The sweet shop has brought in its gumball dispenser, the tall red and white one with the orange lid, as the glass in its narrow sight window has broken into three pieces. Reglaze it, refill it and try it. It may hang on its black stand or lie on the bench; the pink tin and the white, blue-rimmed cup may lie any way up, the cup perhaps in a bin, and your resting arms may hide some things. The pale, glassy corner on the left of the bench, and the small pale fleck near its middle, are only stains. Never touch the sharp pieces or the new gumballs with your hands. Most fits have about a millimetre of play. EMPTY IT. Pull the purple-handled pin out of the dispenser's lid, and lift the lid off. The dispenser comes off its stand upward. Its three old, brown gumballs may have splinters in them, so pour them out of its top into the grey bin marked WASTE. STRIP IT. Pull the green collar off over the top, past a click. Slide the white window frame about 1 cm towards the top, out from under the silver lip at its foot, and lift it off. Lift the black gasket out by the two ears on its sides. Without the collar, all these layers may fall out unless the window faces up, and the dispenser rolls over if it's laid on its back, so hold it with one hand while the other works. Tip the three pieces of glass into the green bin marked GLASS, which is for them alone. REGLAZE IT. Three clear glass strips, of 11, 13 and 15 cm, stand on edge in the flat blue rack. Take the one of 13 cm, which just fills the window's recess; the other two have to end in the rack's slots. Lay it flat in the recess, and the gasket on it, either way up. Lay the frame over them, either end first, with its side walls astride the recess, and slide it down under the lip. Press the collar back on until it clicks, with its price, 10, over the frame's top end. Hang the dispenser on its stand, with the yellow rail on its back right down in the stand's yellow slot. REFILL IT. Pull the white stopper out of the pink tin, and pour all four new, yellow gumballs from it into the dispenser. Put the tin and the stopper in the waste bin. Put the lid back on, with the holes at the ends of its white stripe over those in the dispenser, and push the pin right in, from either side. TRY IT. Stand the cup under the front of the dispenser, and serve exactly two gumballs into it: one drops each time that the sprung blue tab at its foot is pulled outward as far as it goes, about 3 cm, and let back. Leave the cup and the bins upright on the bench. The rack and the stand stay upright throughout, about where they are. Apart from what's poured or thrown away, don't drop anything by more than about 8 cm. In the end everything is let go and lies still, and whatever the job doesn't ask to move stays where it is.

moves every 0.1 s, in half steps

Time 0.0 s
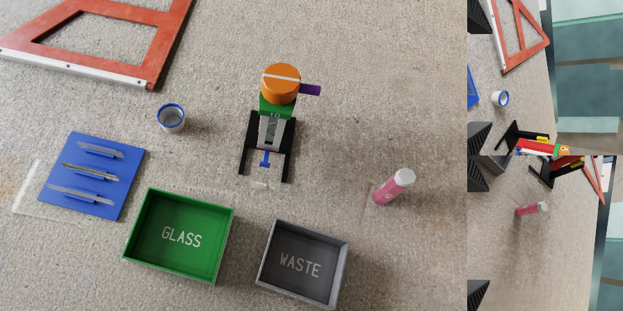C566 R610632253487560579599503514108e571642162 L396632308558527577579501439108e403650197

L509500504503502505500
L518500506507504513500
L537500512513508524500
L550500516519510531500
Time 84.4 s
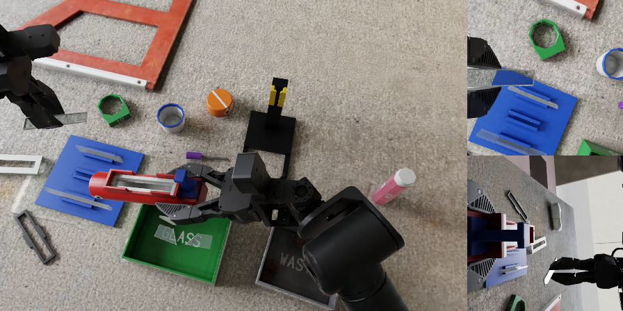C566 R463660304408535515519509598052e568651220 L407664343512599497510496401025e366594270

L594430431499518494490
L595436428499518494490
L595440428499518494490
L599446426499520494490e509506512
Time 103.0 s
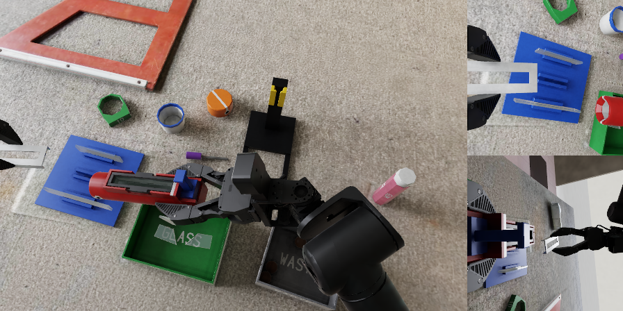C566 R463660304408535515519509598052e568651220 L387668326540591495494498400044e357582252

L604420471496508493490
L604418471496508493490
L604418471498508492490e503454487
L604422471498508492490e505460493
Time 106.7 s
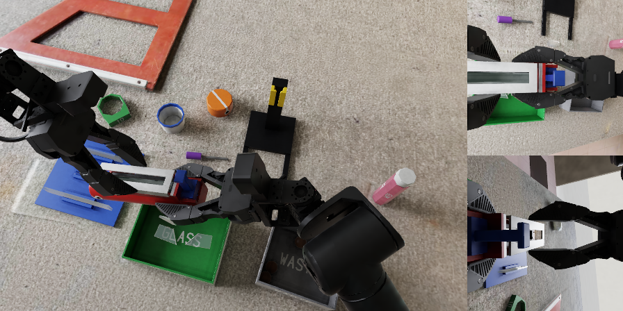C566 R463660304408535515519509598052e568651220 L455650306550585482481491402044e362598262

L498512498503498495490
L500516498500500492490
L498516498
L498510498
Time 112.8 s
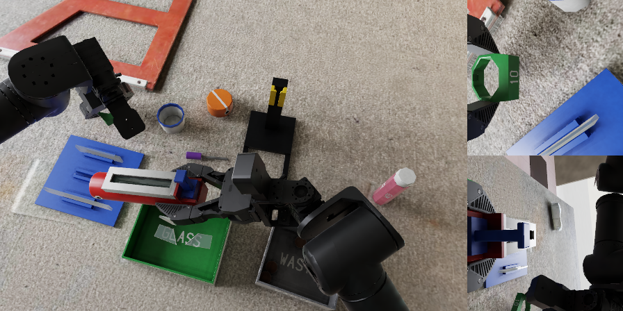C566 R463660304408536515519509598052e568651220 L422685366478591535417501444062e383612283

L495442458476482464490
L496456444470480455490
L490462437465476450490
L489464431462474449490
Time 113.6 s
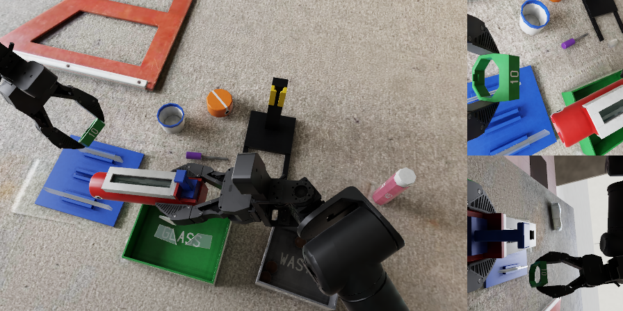C566 R463660304408536515519509598052e568651220 L423670338546588488449515416062e369604271

L488496427460476447490e480514463
L488502427460476447490
L486508427461476451490
L487510429461476453490
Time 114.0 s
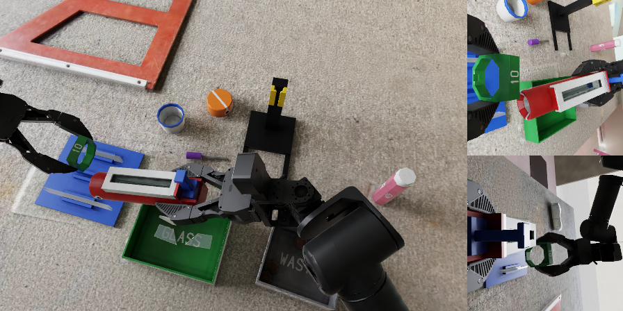C566 R463660304408536515519509598052e568651220 L422668324579557478469507405062e366608264

L488514435465480460490
L489516441470484466490
L504506454478488472490
L520506459481490479490
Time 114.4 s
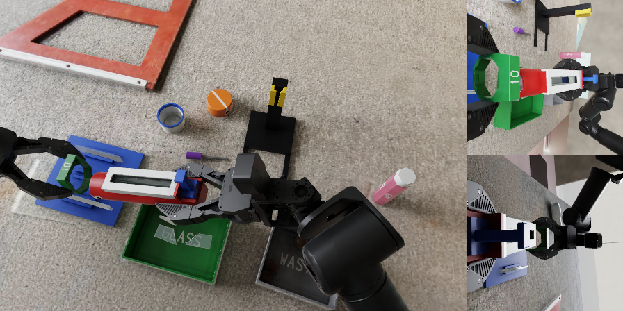C566 R463660304408536515519509598052e568651220 L422669313592532479480494402062e365611260

L531496475489496488490
L533494483
L522492495
L505496497
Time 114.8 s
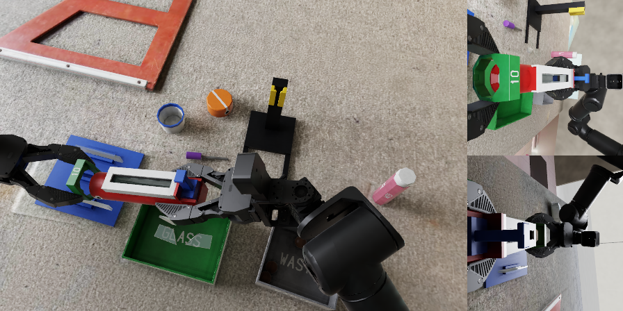C566 R463660304408536515519509598052e568651220 L428668311594528479480492402062e364610258

hold
hold
L505500497
L513500495500498502490
L515500495
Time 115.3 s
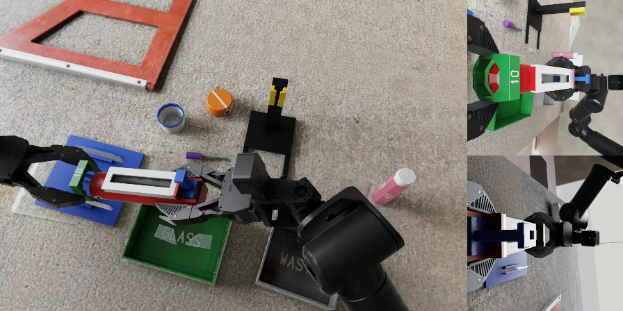C566 R463660304408536515519509598052e568651220 L429668310594529479481492402062e363609258

L513498495
L514498497
L516496497
L525494495
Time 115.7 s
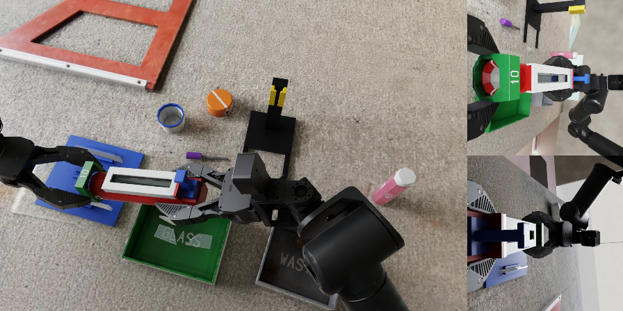C566 R463660304408536515519509598052e568651220 L432668309593529480481492402062e363608258

L533492493
L535490492
L531490493
L523492495
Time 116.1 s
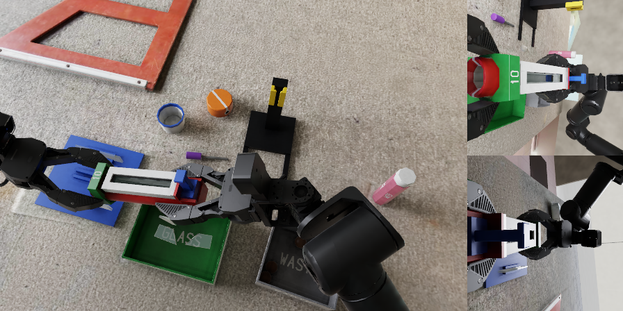C566 R463660304408535515519509598052e568651220 L439666308593529480481491402062e362606258

L518494496
L516494497
L516494499
L510496500
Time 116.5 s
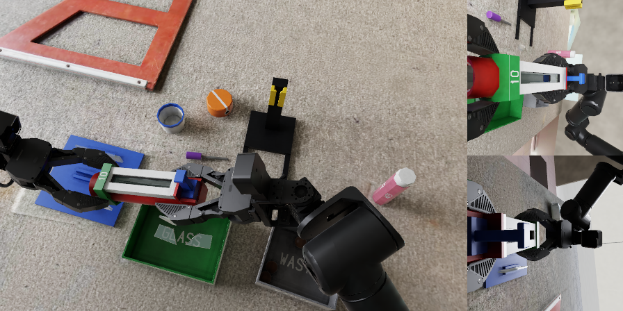C566 R463660304408535515519509598052e568651220 L441666308593529479481491402062e362606258

L504496499
L502498502
hold
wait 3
L502498500502500498518
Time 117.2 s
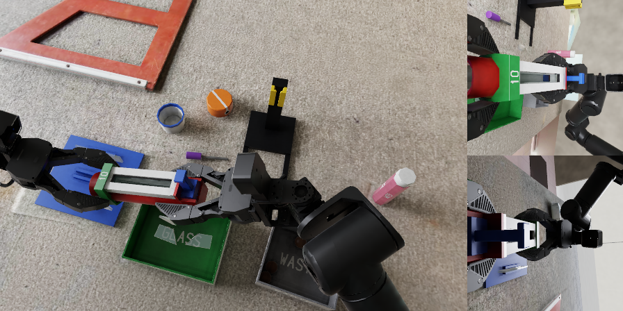C566 R463660304408535515519509598052e568651220 L442666308593529479481492402063e362606258

L502498500502500498518
L500500500500500500515
L498500500498500500507
L512500497502500508500
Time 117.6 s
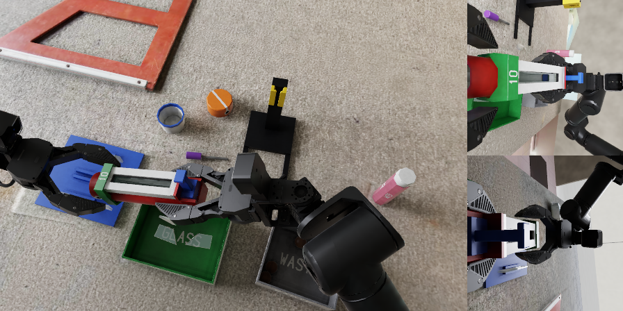C566 R463660304408535515519509598052e568651220 L442666307593530479481492402079e362605258

L528498496503500516500
L549490491505504525500
L567488488507504533500
L569480489509504531500
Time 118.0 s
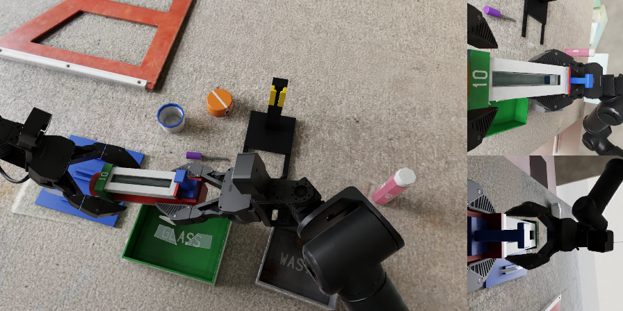C566 R463660304408535515519509598052e568651220 L452666306585548480482491402079e360598257

L563482487508506529500
L545486492507504521500
L532486495505502513500
L514496499501500506460
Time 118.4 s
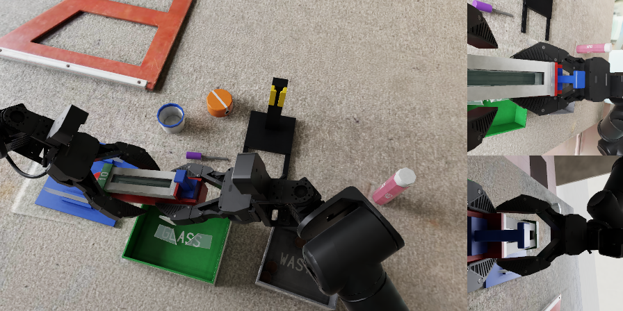C566 R463660304408535515519509598052e568651220 L460664304577560480481491402076e360595258

L508496500502500500460
L500498502502500500465
L498500500500500500484
L498500500500500500486
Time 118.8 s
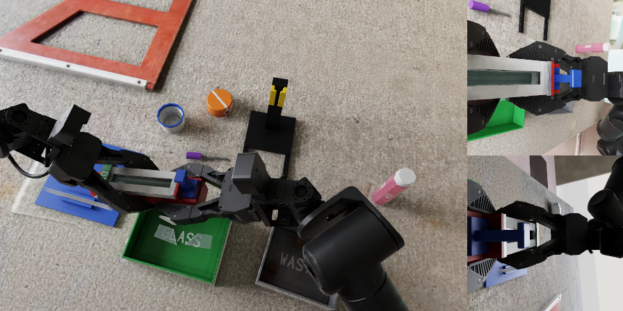C566 R463660304408536515520509598052e568651220 L461664304577560480481492402052e360595258

L498500500500500500486
L498500500500500500486
hold
R500500500500500500525
R498500500500500500525
R500502500500500500521
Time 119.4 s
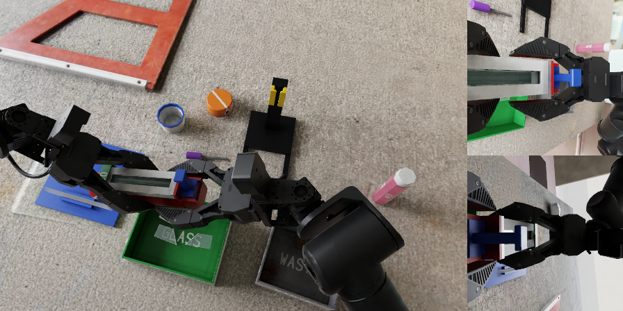C566 R463660304408535515519508598070e568651220 L461664304577561480481492402052e360595258

R502502502500502500509
R502504502
R502506502
R524498497
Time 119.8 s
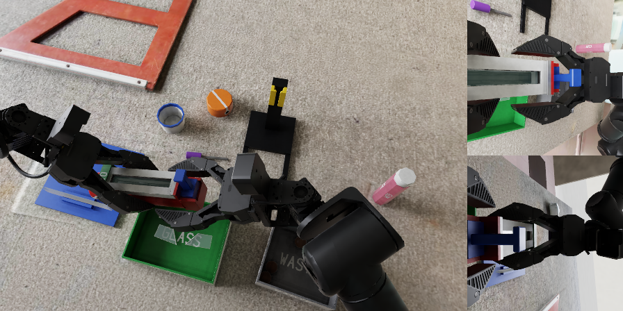C566 R463659303407534515519508598075e569651220 L461664304577561480481492402052e360595258

R546490494e535490490
R578480491e553484478
R599472487
R603482466499506494500 L507494505507504505490
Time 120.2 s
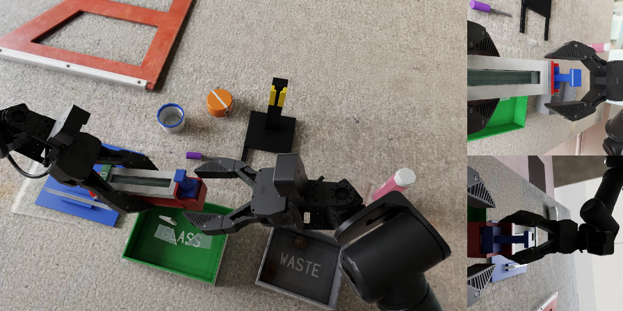C566 R478653300407534516520508598075e578648214 L461665304576561480481492402052e360596259

R599496446498512492500 L514492507512508508490
R596512422496516491486 L528480515521516512490
R598522414494520489486e540470354 L536478517528520516490
R610530431491526488489e527464359 L550464524541526520490
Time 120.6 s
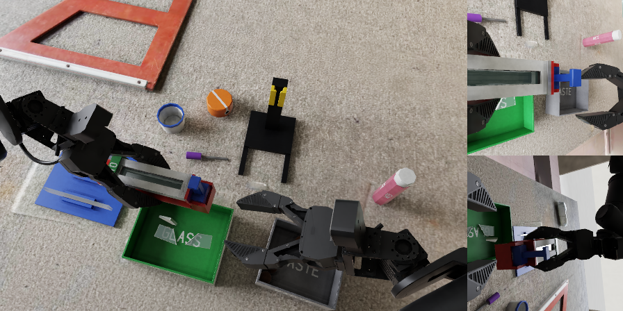C566 R497653286412540525531508595065e588642192 L465663307566573483470505405052e363600263

R621532456491530486500 L557460527546532525490
R633534482490532484500 L568452530551536526490
R634532496492532483500 L571450534553538528490
R636532506492534483500 L572454530553540529490
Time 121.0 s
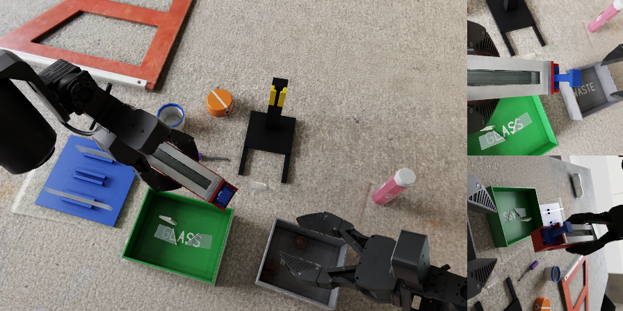C566 R523659283424550541552509585063e590635173 L477655313545589498443527423052e375609276

R636532506493532485500 L572456530553538529490
R636530504491532486500 L569458528553538529490
R638532505490534484500e480494463 L567458528554538531490
R637530509492534483500e483500477 L566460529554538533490
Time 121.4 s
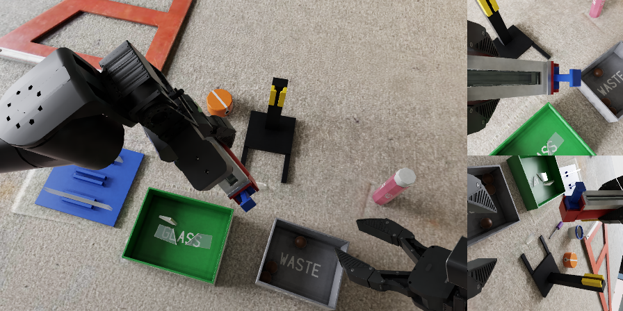C566 R549663284440559553570506572063e589632165 L490647319526593524418535455052e393608291

R634528516493534485500 L566460531554538531490
R626526543493530487500 L564460533552538532490
R615522567493528487500 L565460535552538534490e583428544
R589514581496522489500 L562462534552534532490e577420535
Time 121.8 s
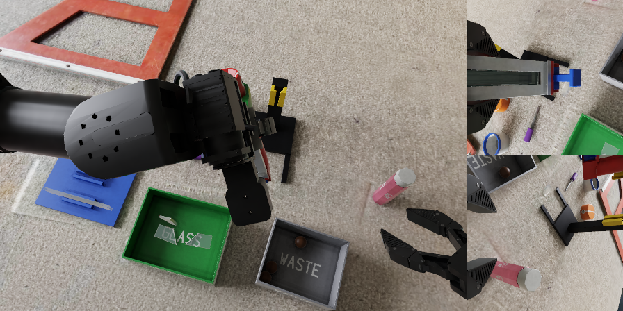C566 R573668294457567561583502555063e591633170 L503639325516584552403524491052e410598301

R565510582498516492500 L557460535551532530490
R544508564499510494500 L549466528542528526490
R532506544497506497500 L542470526538526523490
R519504521 L535486538528518516490e536446505
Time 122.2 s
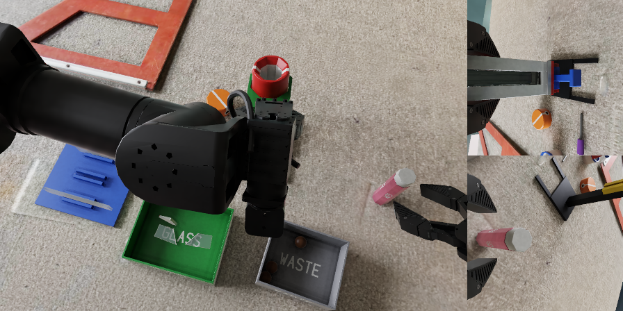C566 R580669305463568563586500550063e595634181 L513634331515569571401505516052e422588304

R509504506 L531500549521512512490e527452502
R506504499 L515506552511504506490
R506504499 L509512543
R506504499e494506501 L503508526
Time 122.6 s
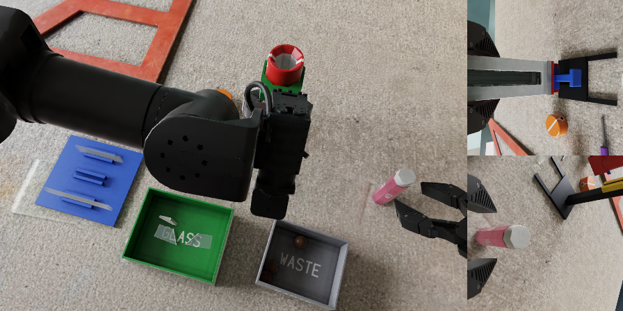C566 R580669305463568563586500550063e596634182 L516635339515565574402500520052e425584304

R506504499 L500502510
R504504501
R504504499 L502498502
R506504499 L502498502
R506504499 L503498503
R506504499 L503498503
R506504499 L503498503
R506504499 L503498503
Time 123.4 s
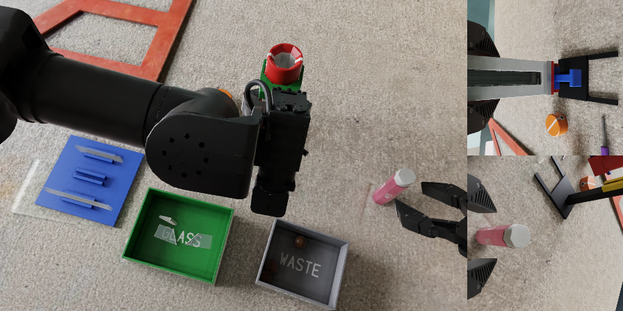C566 R581669306463568563586500550063e595634182 L516636339515565574402500520052e425584304

R504504499 L502498502
R504504499
hold
hold
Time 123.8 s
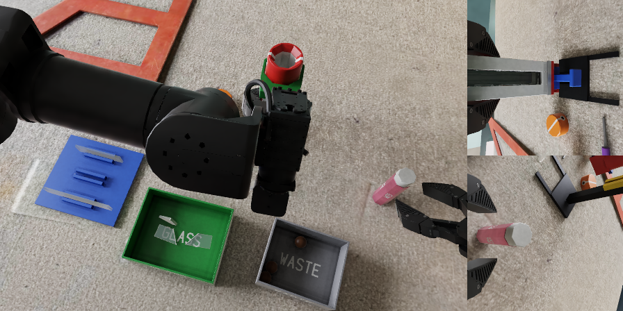C566 R581670306464569563587500550063e595634182 L516635339515565575402500520052e425584304

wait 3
L503506514502500502490
L504514528
L501518524
L499518516
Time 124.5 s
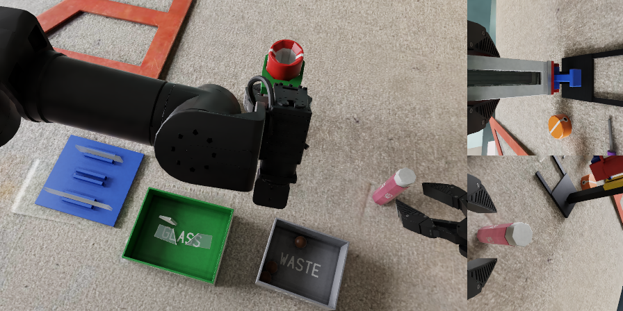C566 R581670305464569563587500550063e595634182 L517638343515564575402500520052e426584304

L501518506e508494500
L498518502e508490500
L498514502
L500514500
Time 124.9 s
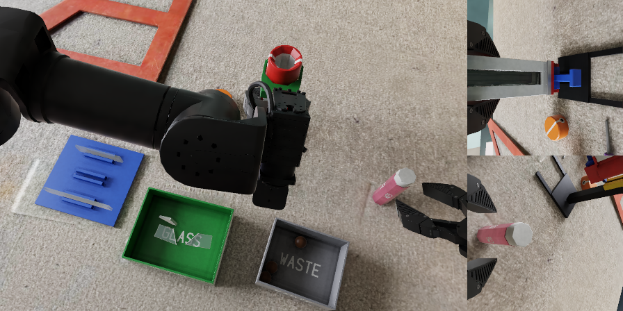C566 R581670305464569563587500550063e595634182 L517641344515564575402499520052e426584304

L500520500
L500526500
L500518500
L500506500
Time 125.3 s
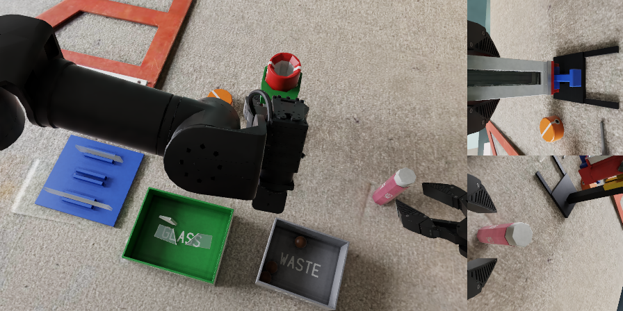C566 R581670305464569563587500550063e595634182 L517645343515564575402499520052e427586304

hold
hold
L500510502
L500522502
L498532500
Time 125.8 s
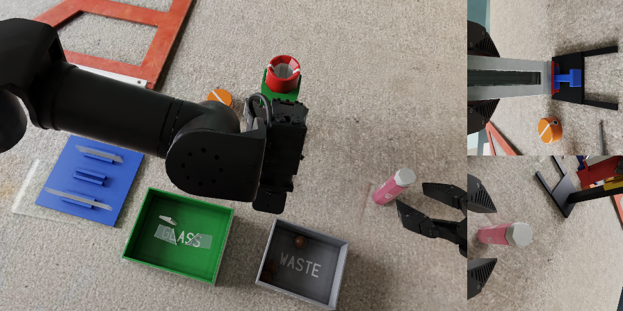C566 R581670305464569563587500550063e595634182 L517648344515564575402500520052e427587304

L498534500
L500530500
L500526500
L500514500
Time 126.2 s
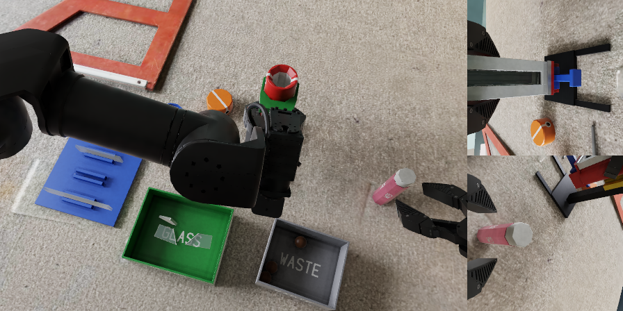C566 R581670305464569563587500550063e595634182 L517653344515564575402500520052e427590304

L500506500
hold
hold
R494512509500508500500 L500500500500500502528
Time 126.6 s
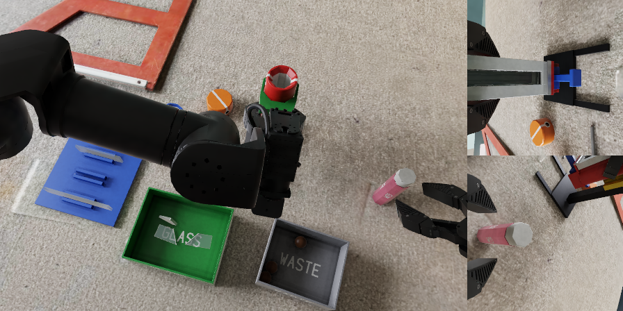C566 R582670306465569563587500549063e594635183 L517653344515564575402499520053e427590304

R488522521500516500500 L500502500500500502528
R474532532500520502500 L498502500500500502524
R473534538502522502500 L496502501500498500510
R474530532500518502500
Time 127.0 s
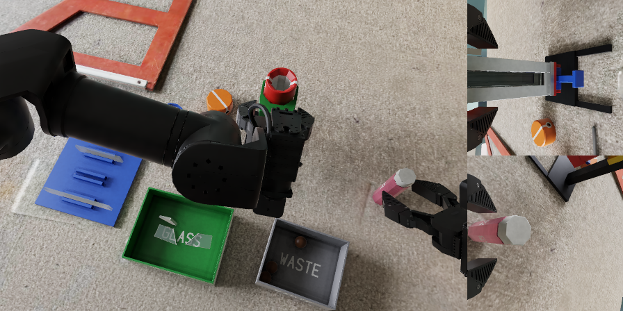C566 R579678312475569568594500535063e588642186 L518653344515563576402500519079e428590304

R478520523500514502500 L498504498
R489508515502508500460 L495494487
R493502506500502500460 L493484475e498482500
R498496502500500500465 L493464457e494472501
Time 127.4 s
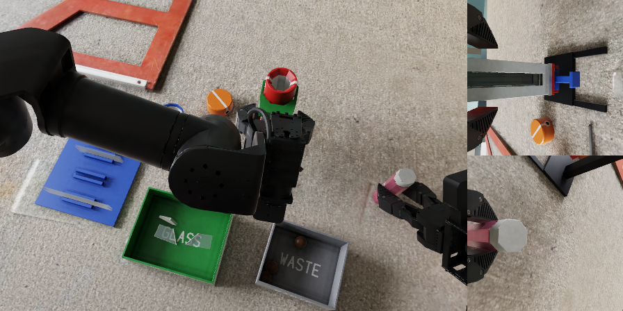C566 R577680314478569569595500530034e584645189 L517650340514564576402499519079e428588304

R498496502500500500483 L488452445
R498496500500500500487 L490454443
R498496500502500500487 L491456451
R500496502502500500487 L492468465
